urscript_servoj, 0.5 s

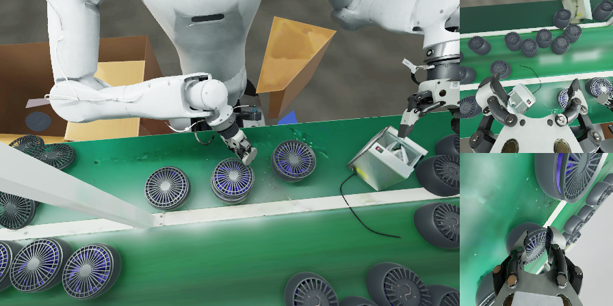R joints -44 -67 2 -112 -99 -36 59, 295 83 87, 43 42 -79, 57 56 61, 34. L joints 99 -48 -129 -127 30 -4 -68, 415 423 347, 81 -10 -58, -12 -99 1, 121. Camera 568 -9 724, -42 6 -90, 13 99 0
servoj([-0.7686, -1.1643, 0.0410, -1.9489, -1.7278, -0.6267, 1.0366]) # right
rq_move(183) # right
servoj([1.7325, -0.8406, -2.2504, -2.2129, 0.5217, -0.0706, -1.1866]) # left
rq_move(0) # left

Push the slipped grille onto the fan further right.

servoj([-0.7600, -1.1477, 0.0456, -1.9452, -1.7286, -0.6285, 1.0187]) # right
rq_move(184) # right
